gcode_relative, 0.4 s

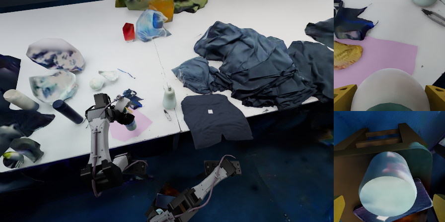R -279 113 -227, 2 -3 -100, 65 76 -1, 92. L 255 281 195, 48 -30 -83, -48 -88 4, 68. Camera -122 35 905, 49 2 -87, 1 -100 -2

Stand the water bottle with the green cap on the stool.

T1 G91 G1 X0.0 Y0.1 Z0.9 A0.0 B0.0 C0.0 S93.3
T2 G91 G1 X0.0 Y0.0 Z0.0 A0.4 B0.0 C0.1 S26.5
